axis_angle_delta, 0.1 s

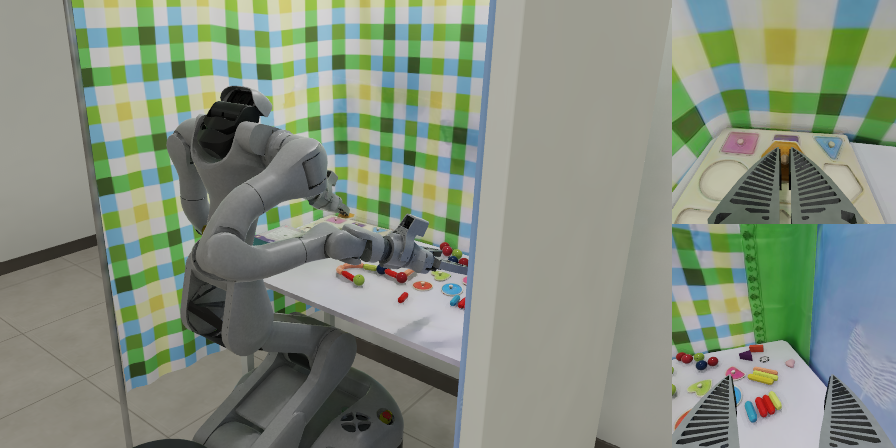R 326 -421 176, 88 -32 -35, -35 -94 -2, 119. L 657 218 87, 83 11 -54, 13 -99 0, 11. Camera -1012 -1138 825, 72 60 -34, 64 -77 0

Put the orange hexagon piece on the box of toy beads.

right position: 0.0 0.0 0.0
left position: -2.7 0.7 0.0; rotation: 0.03 -0.01 1.00 0.9; gripper: 0.7
